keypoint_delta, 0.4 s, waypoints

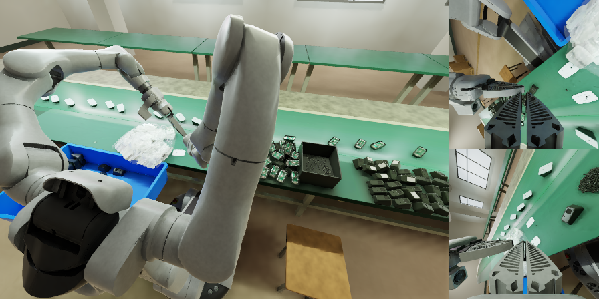R -171 585 629, -37 56 75, 47 80 -37, 3. L -199 555 655, 57 77 -28, -41 57 72, 10. Camera 751, 0 71 70, 100 -1 0

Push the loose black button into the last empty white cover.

R497503495499505495494498498 L508506499504496497500501504
